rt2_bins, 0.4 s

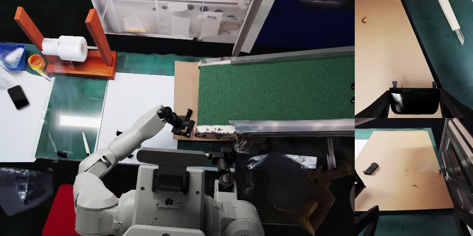R 355 -229 145, 92 4 -39, 3 -100 -4, 89. L 450 -63 52, -20 -64 -74, -96 29 1, 56. Camera 16 -10 1423, 35 1 -94, 8 -100 2

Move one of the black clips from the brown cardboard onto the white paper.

0 128 128 128 128 128 128 3 123 168 130 129 128 129 114
